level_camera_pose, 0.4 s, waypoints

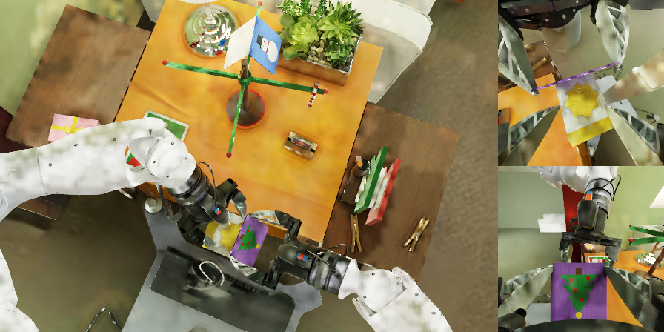R -7 1110 98, -88 29 37, 39 1 92, 95. L -48 1158 124, 41 82 -40, -68 -1 -73, 78. Camera 1336, 0 98 22, 100 0 0
R498778274412529537539501592095 L488789281541582460432499427078

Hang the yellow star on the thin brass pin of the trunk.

R498778274412529537539501592054 L488790282539582459429499430078
